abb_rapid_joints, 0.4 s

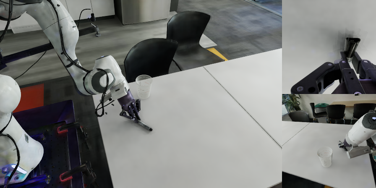R joints 72 53 -43 -138 5 176 94, 478 70 20, 28 -46 -84, 86 52 0, 16. Camera 297 -445 761, 26 65 -71, 93 -36 1
MoveAbsJ [72.3,53.5,-43.3,-138.4,4.6,176.2,93.8], vmax, fine, tool0;
g_MoveTo 16.0;

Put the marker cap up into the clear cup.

MoveAbsJ [76.3,43.1,-48.5,-139.3,3.6,168.2,89.6], vmax, fine, tool0;
g_MoveTo 0.3;
